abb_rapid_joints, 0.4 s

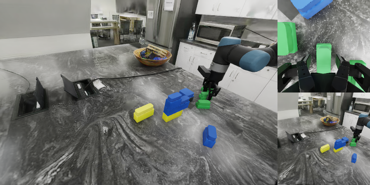R joints -223 -78 131 -143 -90 -73, 397 -189 27, -1 1 -100, 50 -87 -1, 54. Camera 431 499 424, 43 -70 -58, -84 -54 4
MoveAbsJ [-223.2,-78.3,131.4,-142.8,-90.0,-72.9], vmax, fine, tool0;
g_MoveTo 53.8;

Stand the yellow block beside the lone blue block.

MoveAbsJ [-219.1,-82.8,124.2,-131.3,-90.1,-72.5], vmax, fine, tool0;
